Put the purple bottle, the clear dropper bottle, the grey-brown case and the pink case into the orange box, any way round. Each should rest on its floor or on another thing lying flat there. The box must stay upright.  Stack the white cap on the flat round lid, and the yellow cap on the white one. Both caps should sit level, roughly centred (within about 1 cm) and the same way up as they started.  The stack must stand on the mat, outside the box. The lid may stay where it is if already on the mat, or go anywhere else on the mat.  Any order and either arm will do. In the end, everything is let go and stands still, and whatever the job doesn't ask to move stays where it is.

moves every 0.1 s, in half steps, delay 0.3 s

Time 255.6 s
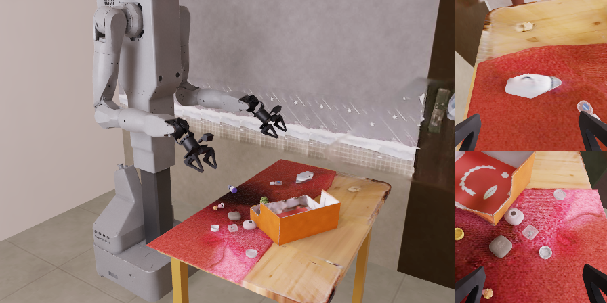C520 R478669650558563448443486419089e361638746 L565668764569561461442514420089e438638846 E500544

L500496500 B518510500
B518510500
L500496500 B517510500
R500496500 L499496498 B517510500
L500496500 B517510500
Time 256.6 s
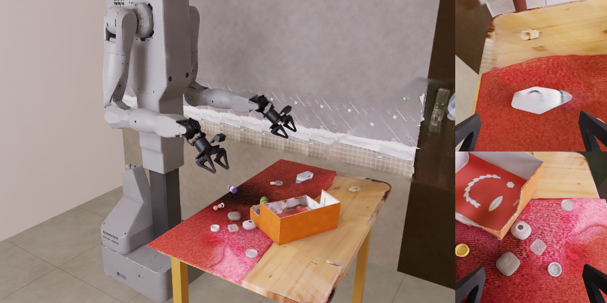C520 R490669648558563448443486419089e373638744 L577668762569561461442514420089e450638844 E500544

B518510500
B518510500
R502496499 L502496499 B518510500
B518510500
R500496500 B518510499
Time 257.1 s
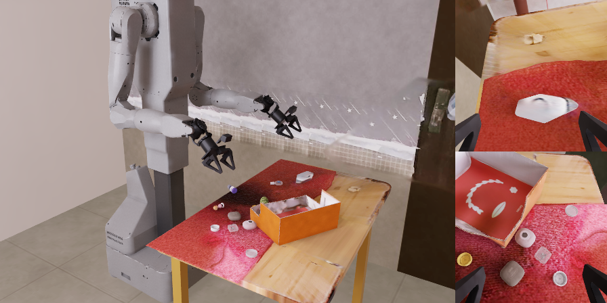C520 R497669648558563448443486419089e380638743 L583668762569561461442514420089e456638844 E500544

R500496500 B517510500
R500496500 B517510500
R500496500 B517510500
R500496500 B518510500
B518510500
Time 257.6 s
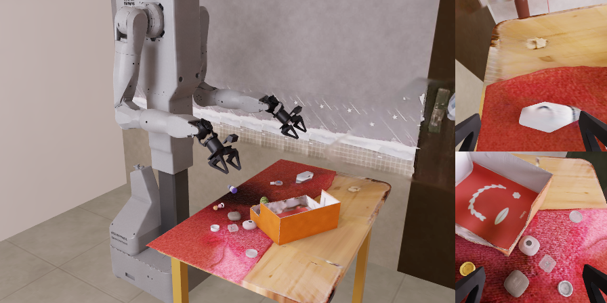C520 R503669647558563448443486419089e386638742 L589668761569561461442514420089e462638843 E500544

B518510500
B518510500
B518510500
B518510500
B518510500
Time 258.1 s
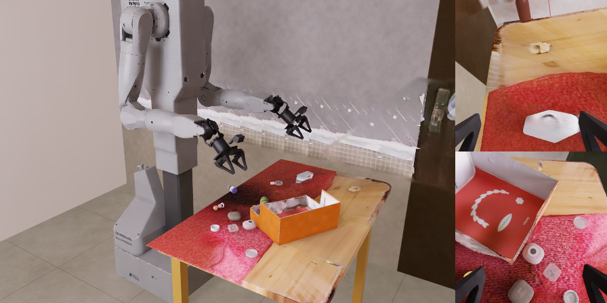C520 R509669646558563448443486419089e392638742 L595668760569561461442514420089e468638842 E500544

B518510500
B517510500
B517510500
R500496500 B517510500
B518510500
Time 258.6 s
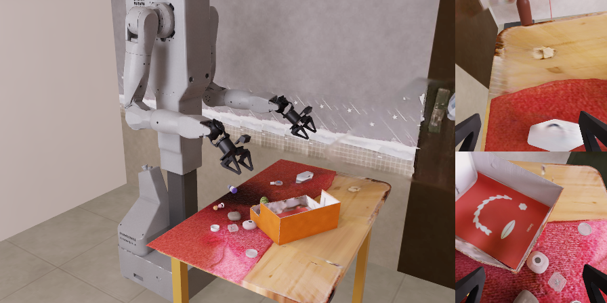C520 R515669645558563448443486419089e398638741 L602668759569561461442514420089e474638841 E500544

B518510500
R500496500 B518510500
B518510500
B518510500
L500496500 B518510500
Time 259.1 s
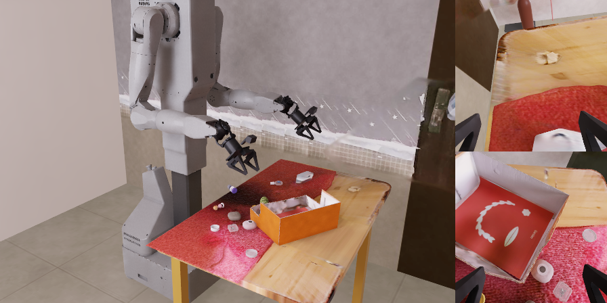C520 R521669644558563448443486419089e404638740 L608668758569561461442514420089e480638840 E500544

L500496500 B518510500
B518510500
B517510500
B517510500
R500496500 L499496498 B517510500
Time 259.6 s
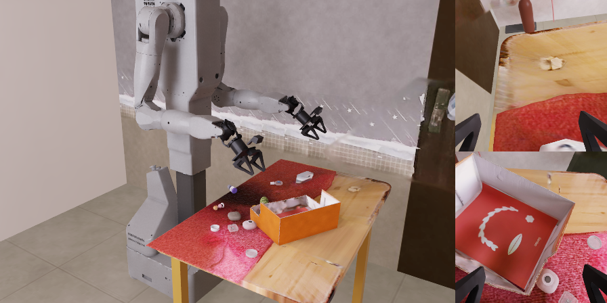C520 R527669643558563448443486419089e410638739 L614668757569561461442514420089e486638839 E500544

L500496500 B518510500
L500496500 B518510500
L500496500 B518511500
R500496500 L500496500 B518511500
L500496500 B518510500
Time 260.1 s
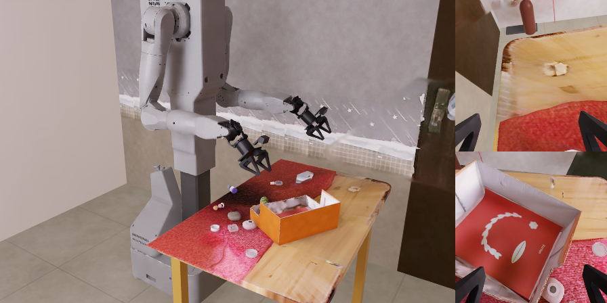C520 R533669642558563448443486419089e416638738 L620668756569561461442514420089e492638838 E500544

L500496500 B518510500
L500496500 B513508500
L500496500 B509505500
L500496500 B505503500
L500496500
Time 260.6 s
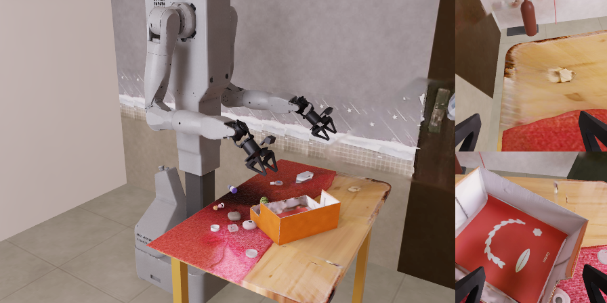C520 R539669641558563448443486419089e422638737 L626668756569561461442514420089e498638837 E500544

L500496500
L500496500 E500608
E500608
E500563
R502496499 E500512
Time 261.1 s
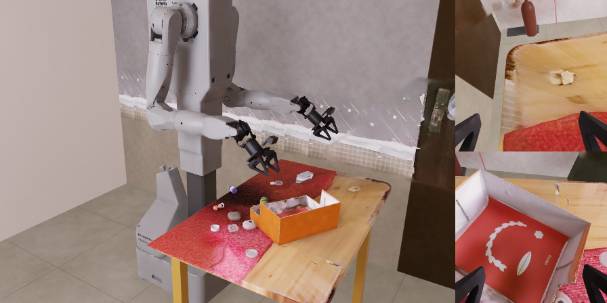C520 R541669641558563448443486419089e424638737 L627668755569561461442514420089e500638837 E500547

R500496500
R499496498
R491502502501496502495
R482508503504494505495 L500496500
R466520505507486512492
R453530508510480517494
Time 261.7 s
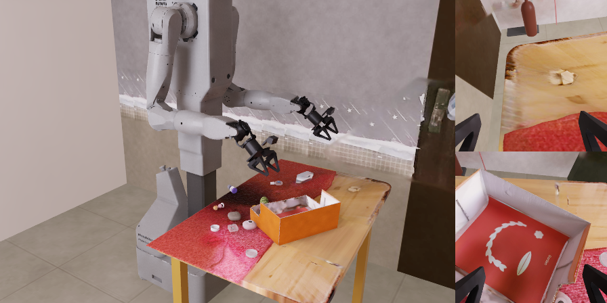C520 R541669641558563449443487419088e423638736 L627668755569561461442514420089e500638837 E500566

R444534505511476522500
R440534503511472524500
R444532502511470524500 L500496500
R446530501510470527500
R443530498509472528500
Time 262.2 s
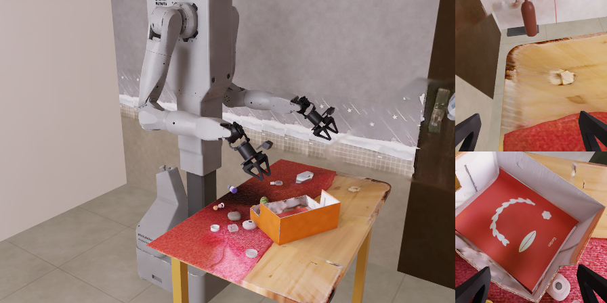C520 R533676644557573464458488410079e413636727 L627668755569561461442514420089e500638837 E500566

R446526495509470528500
R450522493507470530500 L499496498
R446524491506468531500
R442528489504468532500 L500496500
R440532487502470533500 L501496502
